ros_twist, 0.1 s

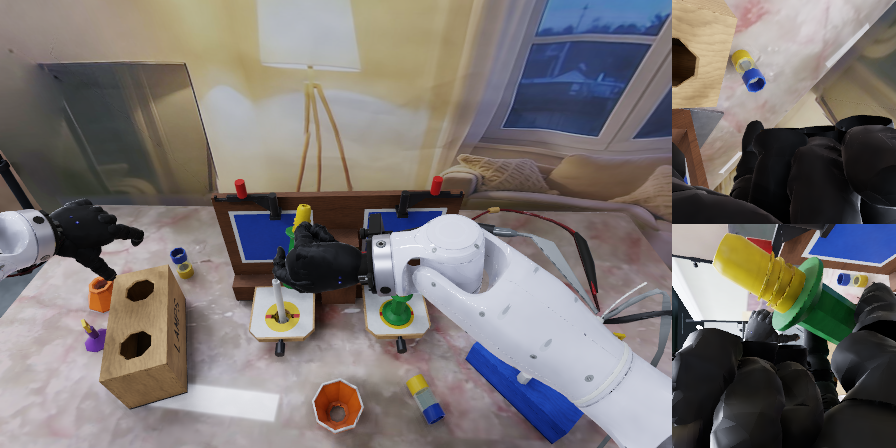R 459 66 288, 65 38 -66, 22 -92 -31, 25, tips -15 -130 180, -12 -169 182, -18 -134 104, -4 -136 98, 14 -135 95. L 517 419 200, -2 -25 -97, 99 -16 2, 58, tips -11 114 200, -5 191 190, 1 131 108, 14 131 99, 30 132 94. Camera 84 -9 723, 71 2 -70, 3 -100 0

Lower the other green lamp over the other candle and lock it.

right_twist: {linear: {x: -0.003, y: 0.021, z: -0.005}, angular: {x: -0.01, y: -0.06, z: 0.05}}
right_gripper: {position: 0.000}
right_thumb: {thumb_x: 0.000, thumb_y: 0.000, thumb_z: 0.000}
right_index: {index_x: 0.000, index_y: 0.000, index_z: 0.000}
right_middle: {middle_x: 0.000, middle_y: 0.000, middle_z: 0.000}
right_ring: {ring_x: 0.000, ring_y: 0.000, ring_z: 0.000}
right_little: {little_x: 0.000, little_y: 0.000, little_z: 0.000}
left_twist: {linear: {x: 0.004, y: 0.049, z: -0.022}, angular: {x: 0.04, y: 0.00, z: 0.08}}
left_gripper: {position: 0.060}
left_thumb: {thumb_x: 0.000, thumb_y: 0.000, thumb_z: 0.000}
left_index: {index_x: 0.000, index_y: 0.000, index_z: 0.000}
left_middle: {middle_x: 0.000, middle_y: 0.000, middle_z: 0.000}
left_ring: {ring_x: 0.000, ring_y: 0.000, ring_z: 0.000}
left_little: {little_x: 0.000, little_y: 0.000, little_z: 0.000}
